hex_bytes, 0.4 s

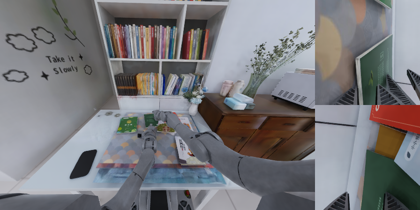R -30 566 792, -33 52 79, 20 85 -48, 49. L -46 586 628, -2 40 92, 0 -92 40, 25. Base. Camera 610, 1 49 87, 100 -2 0

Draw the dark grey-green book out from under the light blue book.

80581281280080080095A8068937ED6AE8037FEDB9800800800
